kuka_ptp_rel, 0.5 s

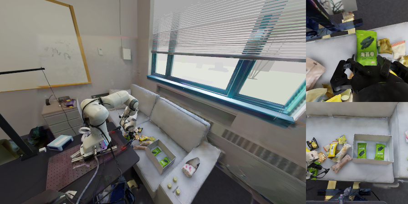R joints 11 83 9 -108 7 183 20, 347 185 5, -18 13 -97, 27 96 8, 82. Camera -73 -677 1075, 62 64 -45, 74 -67 6

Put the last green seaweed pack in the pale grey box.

PTP_REL {A1 0.72, A2 -0.13, A3 -0.32, A4 0.00, A5 0.28, A6 -0.04, A7 0.42}
GRIP(77.3)
